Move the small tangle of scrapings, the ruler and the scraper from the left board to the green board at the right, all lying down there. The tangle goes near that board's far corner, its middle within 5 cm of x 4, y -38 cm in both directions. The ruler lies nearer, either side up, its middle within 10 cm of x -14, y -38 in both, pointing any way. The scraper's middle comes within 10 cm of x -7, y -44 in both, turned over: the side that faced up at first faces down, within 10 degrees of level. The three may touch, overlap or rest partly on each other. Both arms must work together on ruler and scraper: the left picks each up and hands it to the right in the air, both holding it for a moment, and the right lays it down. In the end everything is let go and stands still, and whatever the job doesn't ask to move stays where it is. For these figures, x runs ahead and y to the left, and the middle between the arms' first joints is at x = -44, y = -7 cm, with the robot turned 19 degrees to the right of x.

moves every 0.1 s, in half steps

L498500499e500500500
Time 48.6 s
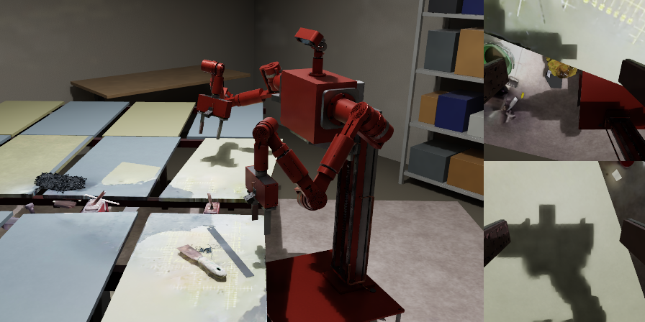C520 R462676809482598488418491556094e475654857 L514689610501600501465499594094e556663606

R504502499 L490500505502506501500e495496502
R504502499 L483500507503512499500e491492501
L476502506503516499500e489488500
L469502504504522499500e487486500
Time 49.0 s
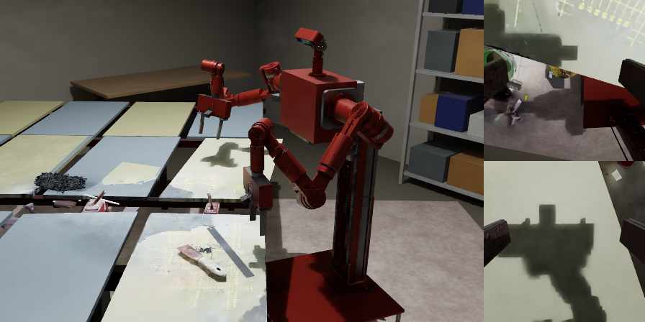C520 R462676809482598488418491557094e475654857 L511690610503600502474498596094e554661605

L464502504504524499500e483482500
L460500505504526501500e481478500
L456502503504530501500e479476499
L453504500504532499500e479472499
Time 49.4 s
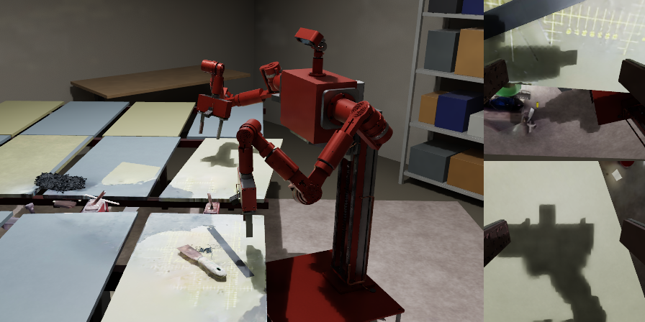C520 R462676809482598488418491556094e475654857 L503690610503600505494496600094e551656605

L450502497504534501500e477468500
L449502494506536502500e477468500
L450506492506536502500e477466500
L451504489503536503500e479464499
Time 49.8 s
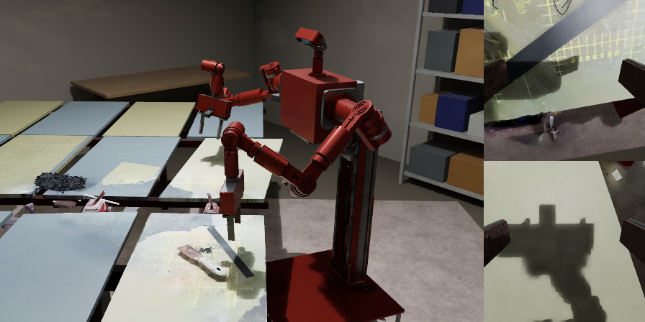C520 R462676809482598488418491556094e475654857 L492691607504600507521492597094e546649604

L454504486501536503500e478462501
L456504482501536503500e478462501
L457504478501534504500e480462501
L460502475501534504500e483462500
